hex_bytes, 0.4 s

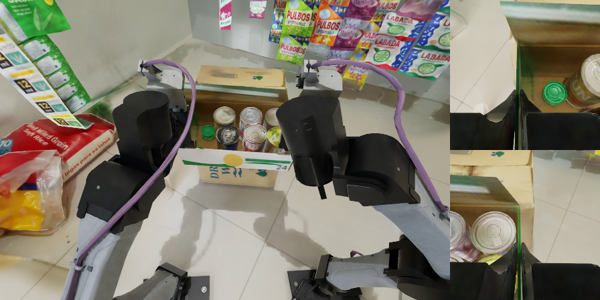R 143 335 345, 9 21 97, 100 -1 -10, 4. L -106 343 364, 6 22 97, 100 2 -6, 3. Camera 797, -2 78 63, 100 2 0

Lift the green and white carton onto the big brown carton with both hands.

AA07EC9BD7D087881AFFFABF7F89EA7C186E81BFFF
